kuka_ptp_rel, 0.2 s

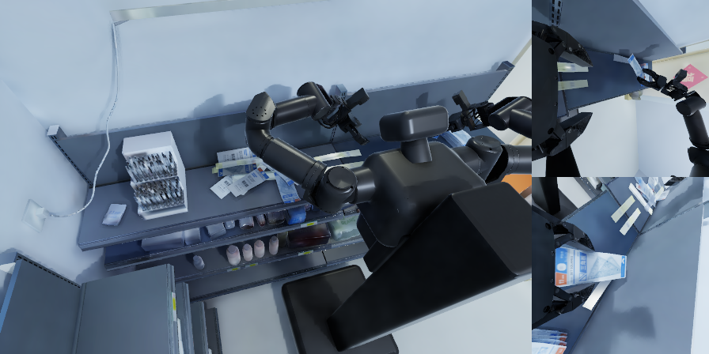R joints 97 -71 -88 -111 -62 25 39, 390 -461 127, 51 42 -75, 60 -80 -4, 76. L joints 77 140 82 -116 78 32 -28, 349 -98 212, -15 -74 -65, -99 16 4, 103. Camera -367 512 1027, 59 -14 -80, -23 -97 0

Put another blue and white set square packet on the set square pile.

R: PTP_REL {A1 -0.43, A2 6.82, A3 6.63, A4 7.88, A5 -4.61, A6 -8.67, A7 -4.90}
R: GRIP(62.0)
L: GRIP(103.0)
